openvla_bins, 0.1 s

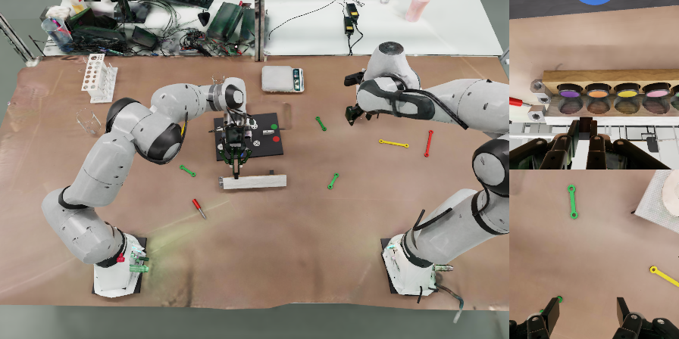R 392 -184 1289, 0 45 89, 94 -31 15, 67. L -72 7 1356, 3 100 9, 100 -3 1, 16. Camera 1286, 0 -45 -89

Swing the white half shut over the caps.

128 128 128 128 128 128 193 128 125 134 133 128 128 0
